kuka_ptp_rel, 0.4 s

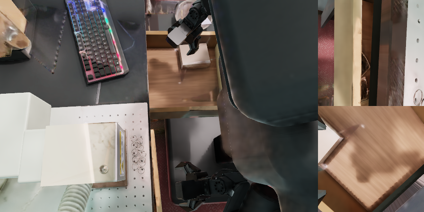R joints 73 -27 -17 -144 24 44 34, 79 -367 -52, 25 0 -97, 70 -69 18, 89. L joints 55 24 -24 -127 20 17 38, 126 151 -97, 62 3 -78, 5 -100 0, 107. Camera 184 101 686, -2 -29 -96, -100 5 0

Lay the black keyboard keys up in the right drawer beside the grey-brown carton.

R: PTP_REL {A1 14.14, A2 -10.31, A3 -14.21, A4 -5.61, A5 9.21, A6 -14.89, A7 1.70}
R: GRIP(92.2)
